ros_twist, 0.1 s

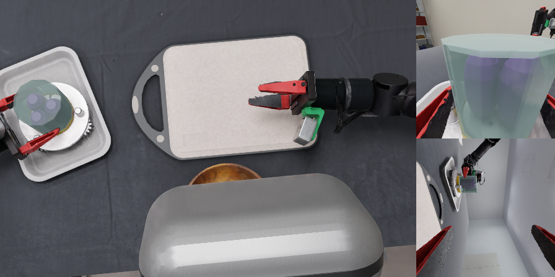R 376 -82 155, 8 99 9, 0 -9 100, 91. L 405 325 78, 42 -91 -6, -91 -42 0, 85. Camera 154 39 1038, 17 -2 -99, -12 -99 0

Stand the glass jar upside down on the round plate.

right_twist: {linear: {x: 0.000, y: 0.000, z: 0.000}, angular: {x: 0.00, y: 0.00, z: 0.00}}
right_gripper: {position: 0.091}
left_twist: {linear: {x: 0.000, y: 0.000, z: 0.000}, angular: {x: 0.00, y: -0.04, z: 0.00}}
left_gripper: {position: 0.091}
